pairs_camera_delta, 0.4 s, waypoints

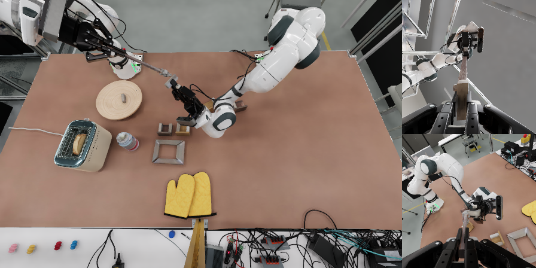R -261 -263 514, 79 19 58, -22 98 -2, 8. L -116 -206 640, -59 -57 -57, 63 12 -77, 17. Camera 931, -1 -35 -94

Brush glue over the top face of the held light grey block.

R: position x=-2 y=+24 z=-10 rotation rx=-0.4 ry=-0.6 rz=+0.0 grip=-8 | L: position x=+0 y=+0 z=+0 grip=-17
